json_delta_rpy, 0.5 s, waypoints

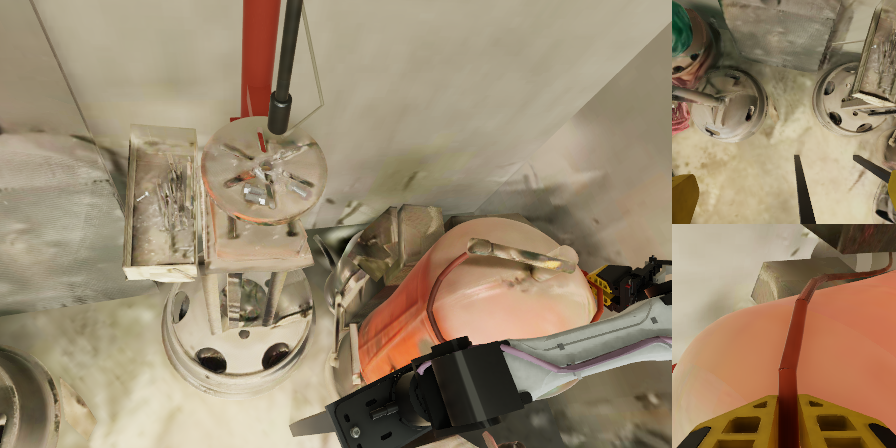R 23 -706 -84, 68 6 -73, -72 -14 -68, 9. L 280 278 316, 47 2 -88, 2 -100 -1, 94. Camera 48 -12 567, 33 -36 -87, -42 -88 21

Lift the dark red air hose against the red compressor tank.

{"right": {"position": {"x": -8.3, "y": -11.1, "z": 21.3}, "rotation": {"roll": -2.5, "pitch": 0.7, "yaw": -2.0}, "grip": 0.00}, "left": {"position": {"x": -0.1, "y": -0.1, "z": 0.0}}}
